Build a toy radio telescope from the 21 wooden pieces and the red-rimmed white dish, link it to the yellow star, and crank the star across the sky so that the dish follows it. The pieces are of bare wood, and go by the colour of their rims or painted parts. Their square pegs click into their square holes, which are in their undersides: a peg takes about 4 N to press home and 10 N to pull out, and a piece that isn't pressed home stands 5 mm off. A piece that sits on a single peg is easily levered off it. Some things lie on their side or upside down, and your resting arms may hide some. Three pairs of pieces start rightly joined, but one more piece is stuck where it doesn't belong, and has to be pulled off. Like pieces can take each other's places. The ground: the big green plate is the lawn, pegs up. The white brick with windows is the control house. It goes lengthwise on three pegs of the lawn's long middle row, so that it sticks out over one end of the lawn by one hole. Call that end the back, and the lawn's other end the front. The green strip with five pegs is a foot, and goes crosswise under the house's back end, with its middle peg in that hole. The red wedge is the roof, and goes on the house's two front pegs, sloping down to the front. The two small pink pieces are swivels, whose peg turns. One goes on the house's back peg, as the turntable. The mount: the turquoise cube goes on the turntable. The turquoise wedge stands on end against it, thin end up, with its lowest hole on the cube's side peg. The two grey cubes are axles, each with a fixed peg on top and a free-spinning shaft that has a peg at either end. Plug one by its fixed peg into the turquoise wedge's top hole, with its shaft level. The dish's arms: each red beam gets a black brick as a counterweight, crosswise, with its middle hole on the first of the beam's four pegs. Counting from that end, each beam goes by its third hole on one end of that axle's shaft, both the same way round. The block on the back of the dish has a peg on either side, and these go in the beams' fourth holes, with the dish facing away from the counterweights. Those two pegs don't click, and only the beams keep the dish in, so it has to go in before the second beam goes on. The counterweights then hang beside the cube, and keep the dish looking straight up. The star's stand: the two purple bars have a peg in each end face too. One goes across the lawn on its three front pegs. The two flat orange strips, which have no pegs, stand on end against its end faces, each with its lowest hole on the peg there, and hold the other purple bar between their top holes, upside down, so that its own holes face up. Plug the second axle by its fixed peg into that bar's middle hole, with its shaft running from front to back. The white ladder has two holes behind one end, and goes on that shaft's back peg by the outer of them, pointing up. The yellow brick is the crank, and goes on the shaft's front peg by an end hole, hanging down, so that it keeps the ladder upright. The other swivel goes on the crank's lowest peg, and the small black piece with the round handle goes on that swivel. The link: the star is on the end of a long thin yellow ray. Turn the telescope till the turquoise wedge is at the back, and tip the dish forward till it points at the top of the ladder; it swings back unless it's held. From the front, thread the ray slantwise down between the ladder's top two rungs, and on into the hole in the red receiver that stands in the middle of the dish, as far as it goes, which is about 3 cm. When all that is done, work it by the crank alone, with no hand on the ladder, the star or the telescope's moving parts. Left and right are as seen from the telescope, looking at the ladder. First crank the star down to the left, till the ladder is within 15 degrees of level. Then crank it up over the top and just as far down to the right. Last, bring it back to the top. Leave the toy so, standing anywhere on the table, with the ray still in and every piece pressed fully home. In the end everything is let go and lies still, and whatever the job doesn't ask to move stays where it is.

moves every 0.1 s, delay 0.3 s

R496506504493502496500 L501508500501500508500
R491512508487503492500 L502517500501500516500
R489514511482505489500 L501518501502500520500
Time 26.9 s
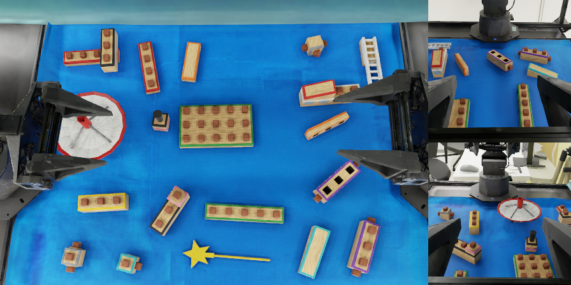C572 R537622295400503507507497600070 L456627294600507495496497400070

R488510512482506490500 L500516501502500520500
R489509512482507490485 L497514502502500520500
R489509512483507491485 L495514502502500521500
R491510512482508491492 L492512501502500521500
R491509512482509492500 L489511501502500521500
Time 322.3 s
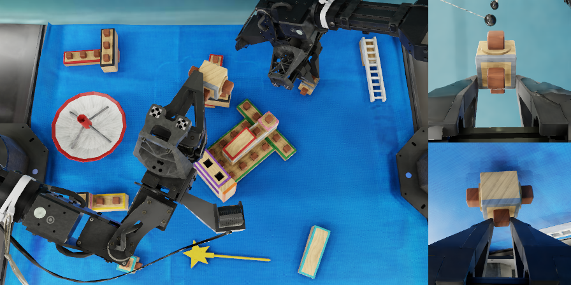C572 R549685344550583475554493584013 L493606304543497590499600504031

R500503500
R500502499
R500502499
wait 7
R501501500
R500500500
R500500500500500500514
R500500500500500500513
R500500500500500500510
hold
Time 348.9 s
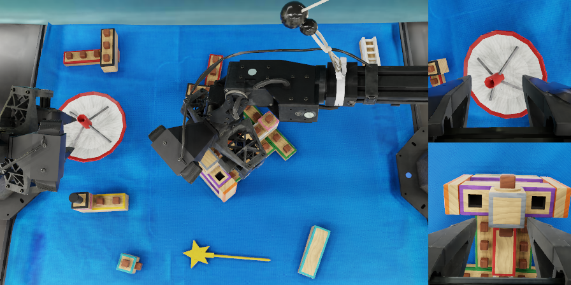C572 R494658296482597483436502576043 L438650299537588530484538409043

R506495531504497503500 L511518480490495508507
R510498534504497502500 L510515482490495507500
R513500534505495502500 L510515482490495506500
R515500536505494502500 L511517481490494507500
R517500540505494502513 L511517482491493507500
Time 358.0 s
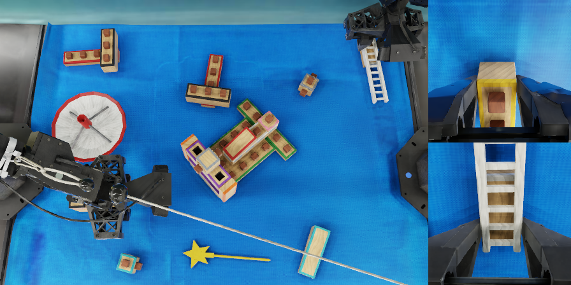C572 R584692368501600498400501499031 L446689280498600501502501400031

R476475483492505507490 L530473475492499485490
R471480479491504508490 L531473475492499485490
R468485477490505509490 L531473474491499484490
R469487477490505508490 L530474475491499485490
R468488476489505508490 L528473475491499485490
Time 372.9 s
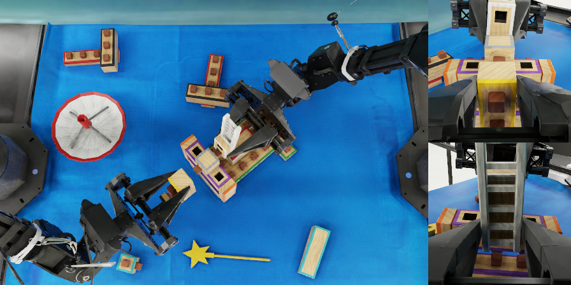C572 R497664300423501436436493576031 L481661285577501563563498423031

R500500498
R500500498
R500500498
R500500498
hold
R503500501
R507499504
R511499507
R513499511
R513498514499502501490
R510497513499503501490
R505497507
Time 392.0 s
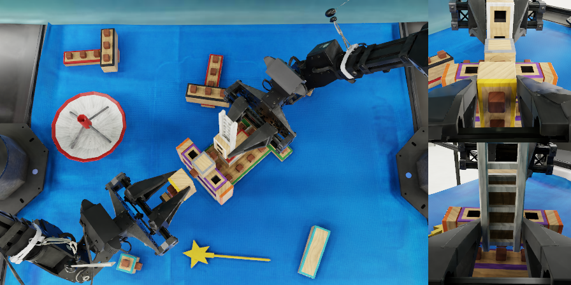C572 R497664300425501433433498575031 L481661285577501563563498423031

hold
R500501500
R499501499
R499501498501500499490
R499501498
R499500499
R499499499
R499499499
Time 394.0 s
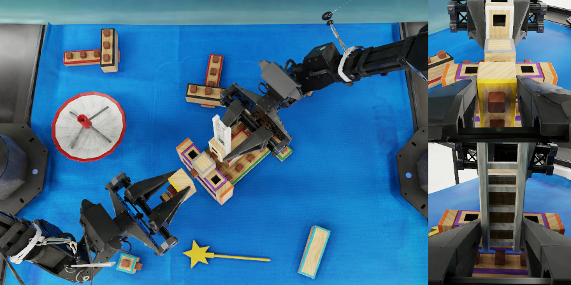C572 R496664298425503434434498575031 L481661285577501563563498423031

hold
hold
R500500499
R500500498
R499500498
R499499499499500501490
R499500498
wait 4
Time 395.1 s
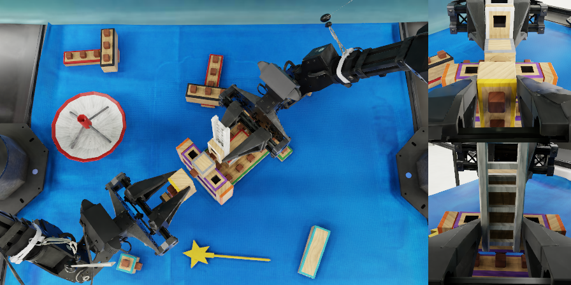C572 R495664298425502434434499575031 L481661285577501563563498423031

hold
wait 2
L497501495502498500490
L495502491503497501490
L494503489504497502490
L496503491503498502490
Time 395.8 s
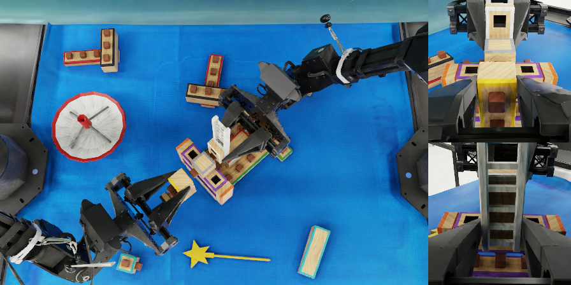C572 R495664298425501434434498575031 L480661285577501564564498423031

L501503498
L504502504
L505503505
L506502506
L507502506
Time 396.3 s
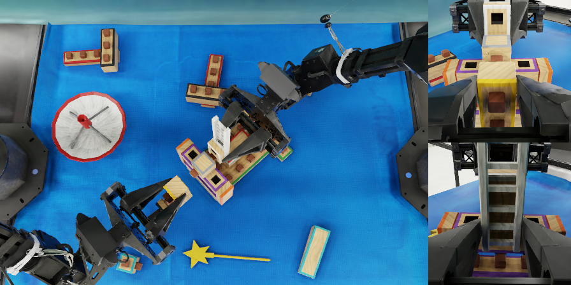C572 R495664298425501434434498575031 L479661282576500566566501424031

L506503505
L505503504
L504503503
L503503502
L502503501
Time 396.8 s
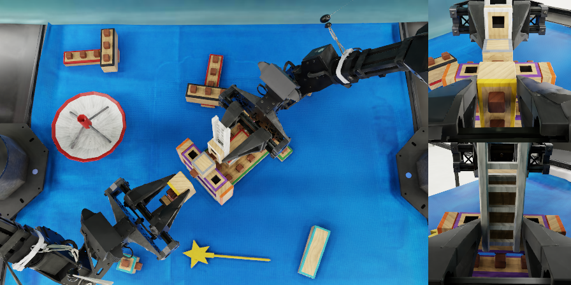C572 R495664298425501434434498575031 L481661284575499566566501425031

L502503501
L502503501
L501502501
hold
hold
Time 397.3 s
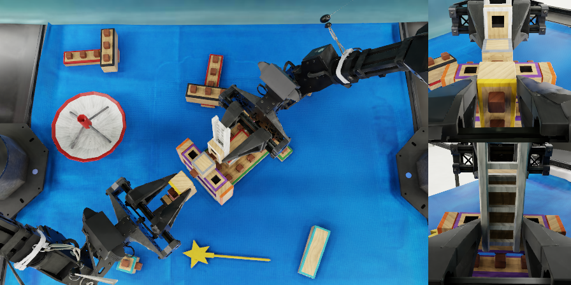C572 R495664298425501434434498575031 L481661284575500566566501425031

hold
L502499501
L502499502
L502499503
L502499502
L501499501
L501499501
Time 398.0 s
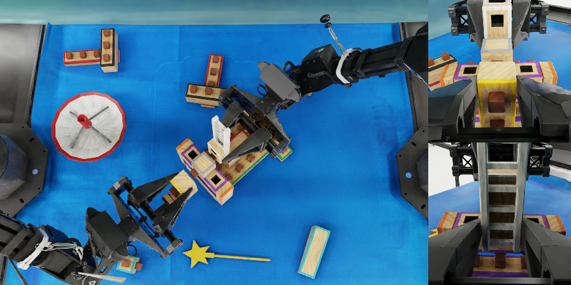C572 R495664298425501434434498575031 L482662284575500566566502425031

L501499501
L502499502
L502499502
L502499502
hold
hold
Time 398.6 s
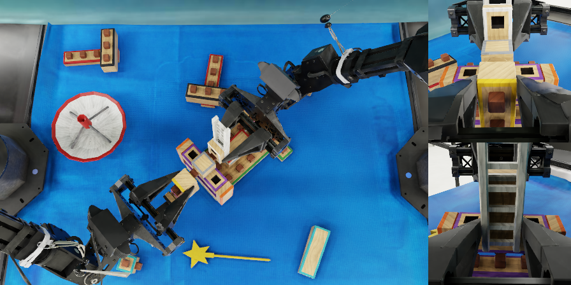C572 R495664298425501434434498575031 L483661285575500566566502425031

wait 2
R498499500 L501499502
R496498501499501501490 L503499502
R495498498 L503499505
R495498496 L503499507
R496498496 L502499507501499499490
R496497494500499501490 L502499509
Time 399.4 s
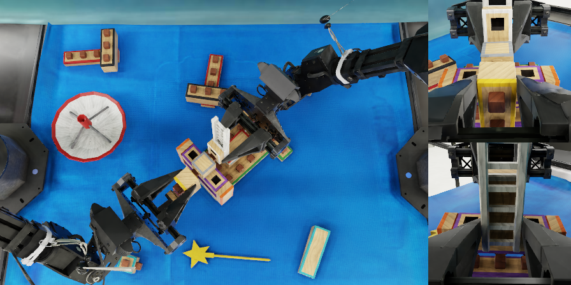C572 R495664297425501434434499575031 L484661286575500566566502425031

R496497491 L502499511500497499490
R496497490499498501490 L502499512500497499490
R496497488500497501490 L502499514500497499490
R496498486500497501490 L502498515500496499490
R496498483500496501490 L503498517500496499490
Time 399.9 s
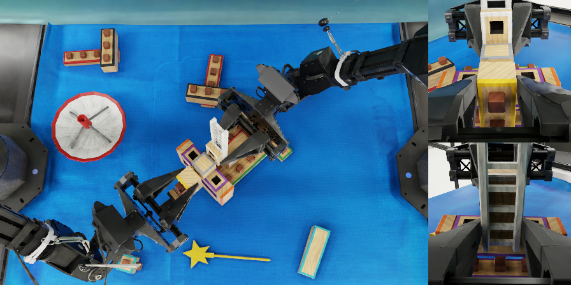C572 R494664296425500434434499575031 L484661286576499565565502424031

R496498481500496501490 L503498519500495499490
R497498478500495501490 L503498520500495499490
R500500500500500500490 L500500500500500500490
hold
L500500502
L500500502
L500500502
L500500502
R500499499500500500514 L500500502500499500514
R500500498500500500514 L500500502500499500514
R500500499500500500512 L500500502500499500512
R500500504
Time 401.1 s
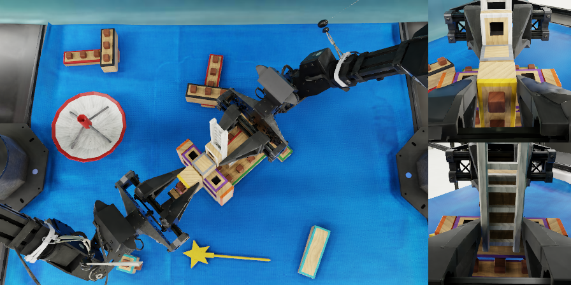C572 R494664296425500434434499575032 L485661286576499565565502424032

R500500506 L499501497
R500500506 L500500497
R500500505 L499500497
R502500507 L498501496
R504500507 L496501495
R507500508 L493500493
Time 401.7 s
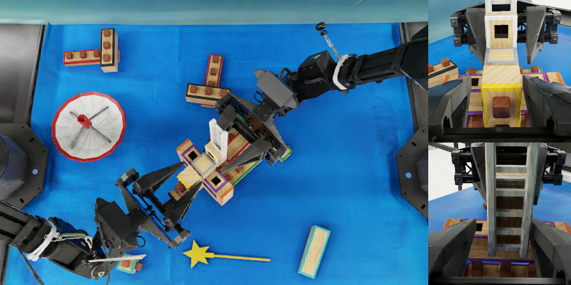C572 R494664295425500433433499575043 L485661288575499567567502425044

R509499507 L491500492
R513499510 L488501489
R515498512 L485501488
R518497515 L481501486
R520495517 L478501485
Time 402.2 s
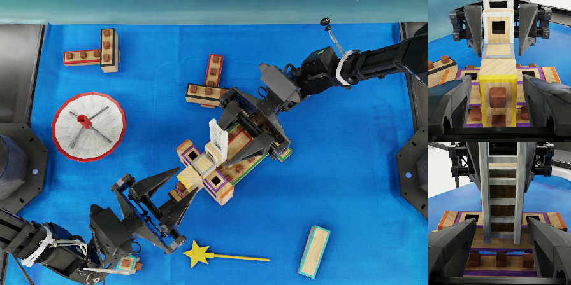C572 R496665298425501434434500575043 L482661284575499566566502425044

R514483511503499504500 L475501482499501500500
R507472504505499507500 L472501480497501500500
R504461496506498510500 L478502486492501497500
R505457494507499511500 L486501493487502495500
R505459494506499510500 L492501500487502495500
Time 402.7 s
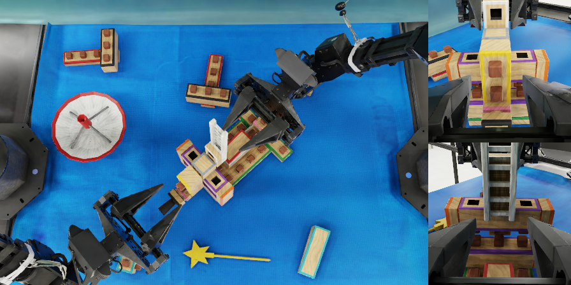C572 R502661304424500435435496576043 L474662276575500566566502425044

R506459494507499510512 L494501502486502495511
R507458493507499510512 L495502501485502495511
R507459493507499510507 L495502501486502496507
R509460491507499510500 L495502500486502496500
R511460490507499510500 L494502500485502496500
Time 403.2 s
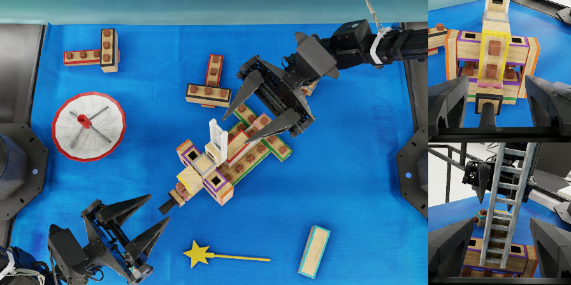C572 R504642303425495434436477574054 L470663273578507563563480425054

R511461490506499510500 L495502500486501496500
R512463488506499510500 L495502500486501495500
R514462487507499510500 L495503500485501496500
R514464487507499509500 L494503501486501496500
R515466484507498508500 L495503500486501496500
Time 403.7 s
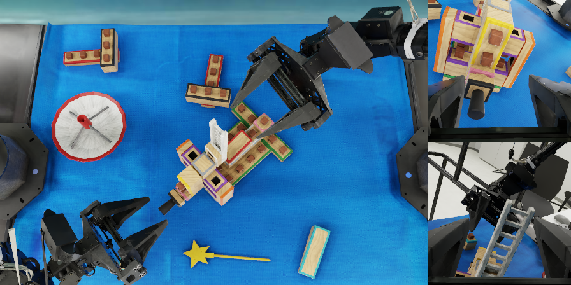C572 R508627300427491433440462570055 L469664273579514559560462430055

R517468481506497507500 L494503500485501496500
R517469480506497506500 L494503500486501497500
R518476474506495503500 L494504500486501497500
R519483468507493499500 L494504499485500497500
R518488469506493497500 L494504499486500497500
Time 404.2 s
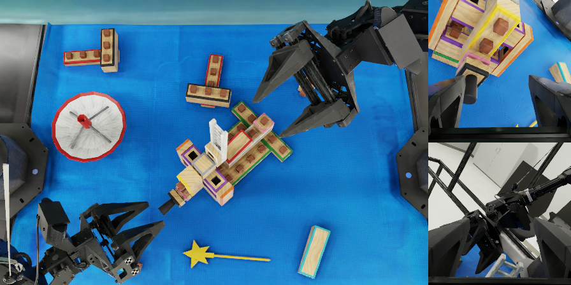C572 R515611294429489430445446564055 L467665272581522554556443440055

R516501467506491492500 L493504499484500497500
R514513465506490486500 L492505499482500497500
R509513474504493488500 L494503499487500498500
R508518476505493487500 L493504499486500498500
R509523476505493483500 L492506498483499497500
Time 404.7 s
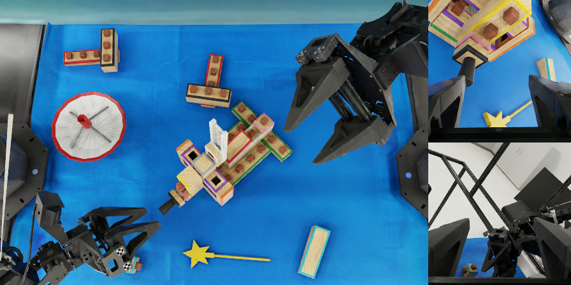C572 R523608279439503421433446550055 L465667271582531548552425458055

R511528473507492480500 L491506497480499497500
R513529472508492480500 L490506496479499497500
R514530475509493481500 L490506496479498498500
R515530477510494481500 L490507497479498498500
R516530480512495481500 L489507497479498499500
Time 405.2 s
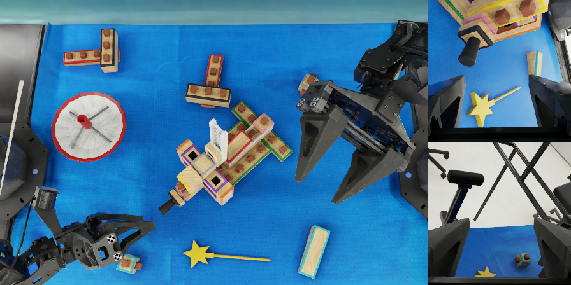C572 R529618268451526417416462538055 L463669269583539540548414484055

R517531482513496481500 L489507496480498499500
R518530484514497482500 L489507495480497499500
R517529487515498483500 L488508495480497500500
R517529490516499485500 L487508496480497500500
R517528493518500486500 L487507496479496501500
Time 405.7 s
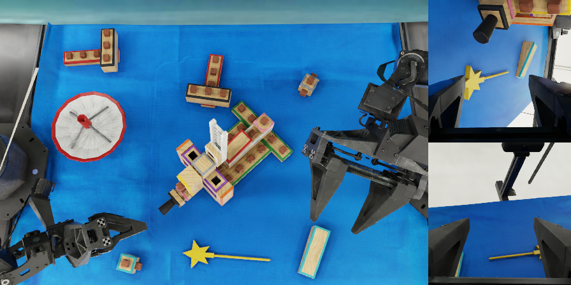C572 R537631260467553422406482528055 L459671266583547530545412516055

R516526496519501488500 L487507496479496501500
R515525498520502489500 L487508495479496502500
R512522502520503492500 L487508495480496502500
R509520504521504495500 L487508495480496502500
R505517506522505498500 L486508495480495503500
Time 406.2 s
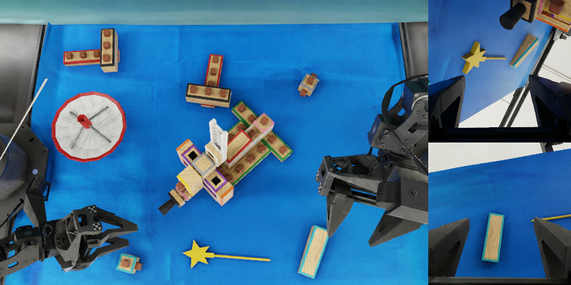C572 R544641258479575438404495527055 L455672264582554519542421545055

R503516507522506500500 L486507495480495503500
R498515507522506502500 L485508494480495504500
R493516507521507503500 L485508494480495504500
R489526504520505500500 L485508495481495505500
R487536502519503496500 L485507496483495505500
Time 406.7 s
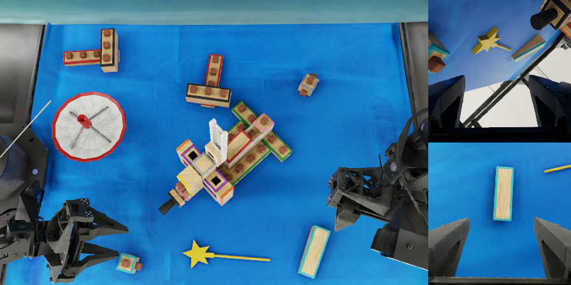C572 R547649261478593470407490535055 L450674260579561506538444574055

R489531500514501496500 L488507497487497504500
R492532499511500494500 L489507497488497504500
R494537499509500491500 L489507497488496504500
R495537499507500489500 L489506497488496504500
R498537499506499490500 L488507496487496505500
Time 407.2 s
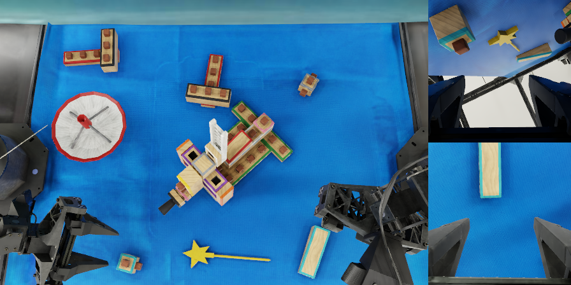C572 R545660263483598491408487537055 L446675258576565496535464587055

R498533499505500492500 L487507496486496506500
R499528499504499493500 L488507497488496506500
R499524498502499496500 L490509496488496506500
R499522498 L491510496488496506500
R499519498 L492510497489496505500
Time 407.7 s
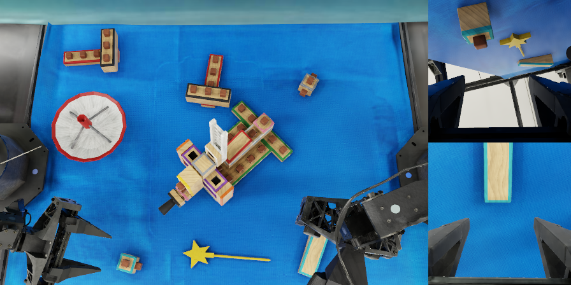C572 R545675263498600500407498537055 L443676256573567488529485594055

R499513498 L494509499494498504500
R500507498 L498510500498499503500
R500504498 L501511501
R500504498 L503513503
R500504498 L504512502
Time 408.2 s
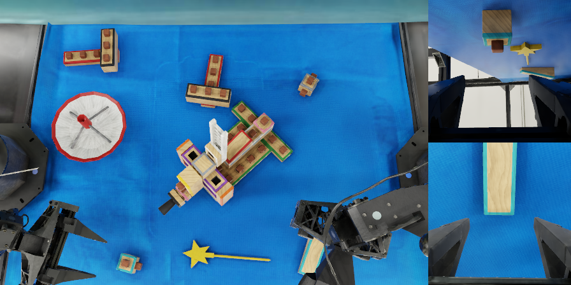C572 R544681263499600500407499538055 L441678253571568481526499597055

R499503498 L504512502
R500502498 L503511501
L502508500
L500505500
L500504501
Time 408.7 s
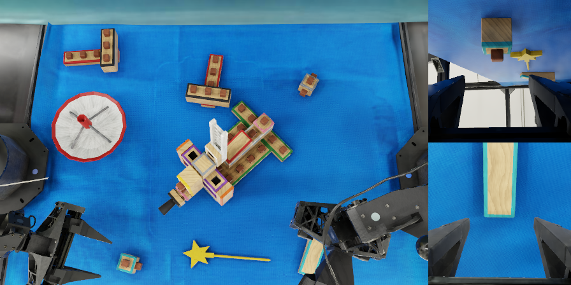C572 R544681263500600500407500537055 L442681253570569482526499597055

L500503500
L500503501
L500503501
L500503501
hold
hold
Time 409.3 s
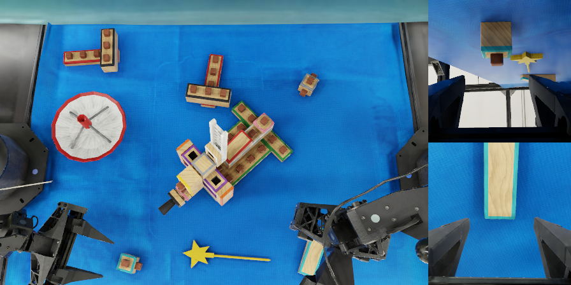C572 R544682263499600500407499537055 L443682253570569482526499597055

hold
hold
R499505500 L505503499499501500500
R499511499 L509506498
R500516499 L512510498500503500500
R500518499 L513511496501504500500
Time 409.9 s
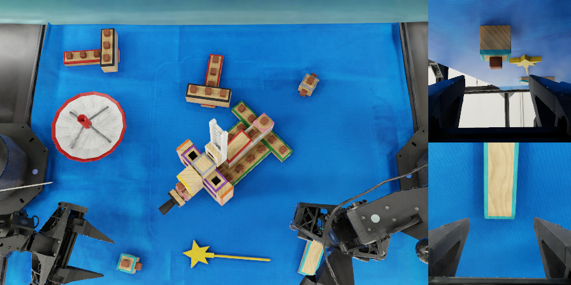C572 R544682263499600500407499537055 L443683253569570482525500597055

R501517499 L513511496501503499500
R501516499 L512510496
R501510500 L508506497
R500509500 L507505498
R501509500 L506504498
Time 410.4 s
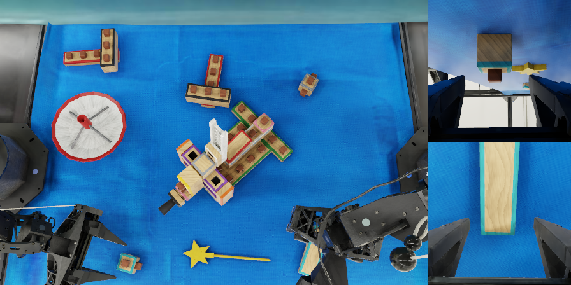C572 R544689262499600500407499536055 L448688252569570480527501596055

R501508500 L506504499
R501507500 L506503499
R502508500 L506504499
R501508500 L505504498
R501508500 L506504498
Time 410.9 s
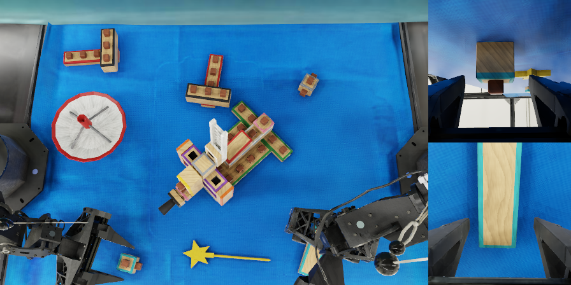C572 R544692262499600500407499536055 L451690251569570480528500596055

R501506500 L504502499
R502503500 L502500500
R502501500
R502501500
hold
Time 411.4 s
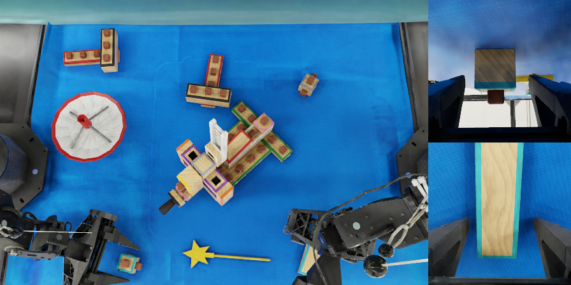C572 R544695262499600500407499536055 L453692251569570480528500596055

R501501501500501499460 L500499500500501500460
R502501501500501499460 L500498500500501500460
R501500501500501500460 L500499501500501500460
R501500501500501500470 L500498500500501500470
R501500501500501500470 L500498500500500500470
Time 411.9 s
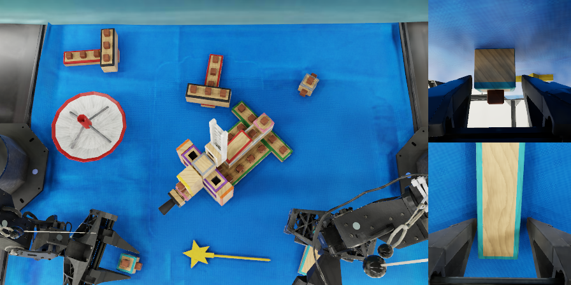C572 R544695262499600500407499537031 L453692251568570479529500596031

R501500501500501500470 L500498500499500499470
hold
hold
hold
L499501501
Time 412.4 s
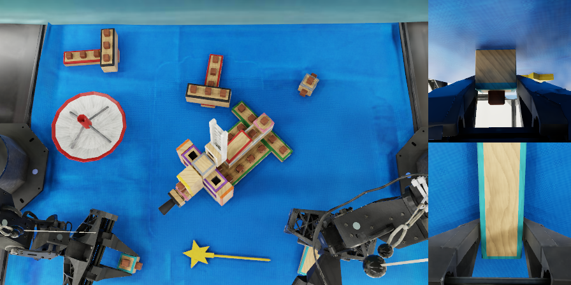C572 R544695262499600500407499537031 L453691250569569479529500596031

L499501502
L499501502
L499501501
hold
hold
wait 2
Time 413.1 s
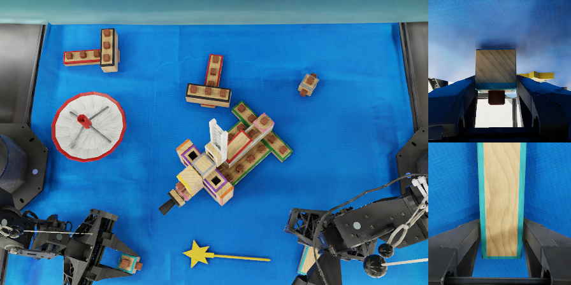C572 R544695262499600500407499537031 L453691251569569479529500596031

R500495500
R500491500
R498480500
R494469499
R482462498500503506490 L500495500
R472460497500506510490 L500489500
R469464497499506511490 L500487500
R463460498499508514490 L501481499
